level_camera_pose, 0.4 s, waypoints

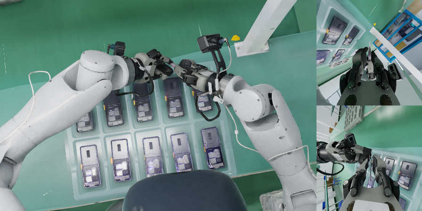R 55 1017 273, -73 50 47, 67 67 33, 11. L 26 1025 291, 70 65 30, 25 -62 74, 8. Camera 1205, 0 99 17, 100 0 0
R514754318427550547567567533011 L506756323570565530525438574008

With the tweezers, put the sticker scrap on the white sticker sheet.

R514754318427550547567567533004 L507756323570565530525438574046
